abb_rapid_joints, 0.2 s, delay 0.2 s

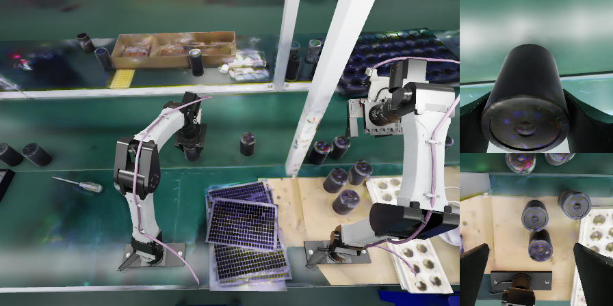R joints -10 84 110 -87 -5 -10, 274 -347 311, 49 0 -87, 2 -100 1, 87. L joints -17 114 93 -55 -4 -10, 386 199 80, 24 0 -97, -10 -99 -2, 65. Camera -154 38 892, 54 1 -84, -1 -100 -2
T_ROB_R: MoveAbsJ [-10.0,84.5,110.0,-86.7,-5.0,-9.7], vmax, fine, tool0;
T_ROB_R: g_MoveTo 87.0;
T_ROB_L: MoveAbsJ [-16.9,114.1,93.2,-55.4,-3.6,-10.1], vmax, fine, tool0;
T_ROB_L: g_MoveTo 64.7;

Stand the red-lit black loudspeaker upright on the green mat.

T_ROB_L: MoveAbsJ [-6.2,88.0,69.1,-52.4,-1.2,-3.3], vmax, fine, tool0;
T_ROB_L: g_MoveTo 23.8;
